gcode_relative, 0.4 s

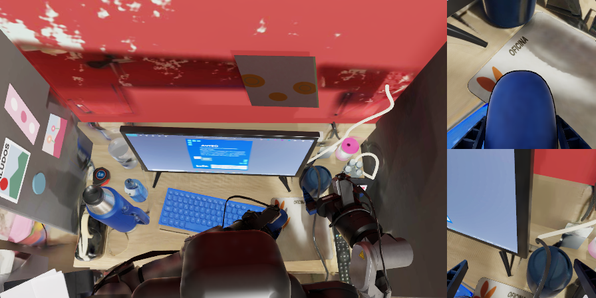R 338 -304 245, 78 24 -58, 29 -96 -2, 101. L 268 -174 64, 37 -65 -66, -82 -57 10, 60. Camera 63 -24 1271, 36 0 -93, -5 -100 -2

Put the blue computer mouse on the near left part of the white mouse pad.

T2 G91 G1 X-58.3 Y-51.5 Z-21.0 A4.4 B-2.8 C-20.6 S18.3
